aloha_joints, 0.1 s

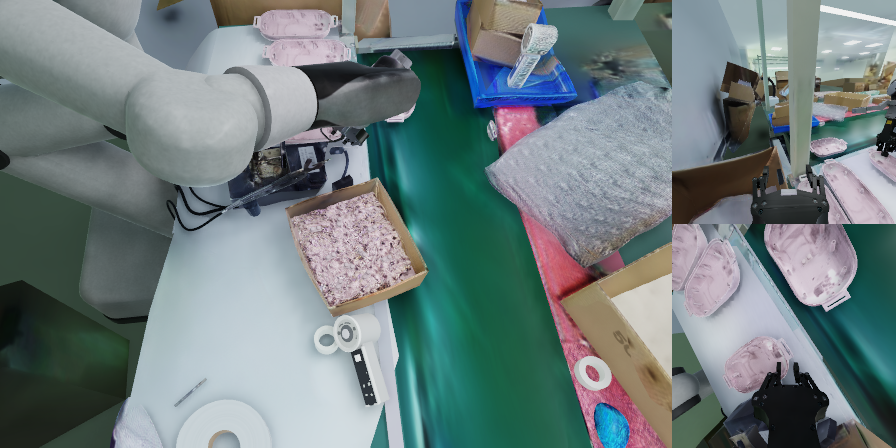R joints 85 34 -114 -73 81 50 35, 419 -106 31, -18 39 -90, 73 -56 -39, 23. L joints 36 11 -31 -123 -18 15 -38, 366 320 166, 93 -28 -24, -29 -96 0, 69. Camera 366 -714 790, 3 46 -89, 100 -7 -1
[0.629, 0.194, -0.539, -2.150, -0.315, 0.256, -0.656, 1.00, 1.488, 0.598, -1.996, -1.267, 1.410, 0.873, 0.609, 0.33]

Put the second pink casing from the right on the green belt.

[0.629, 0.194, -0.539, -2.150, -0.315, 0.256, -0.656, 1.00, 1.474, 0.589, -1.994, -1.261, 1.417, 0.868, 0.598, 0.30]
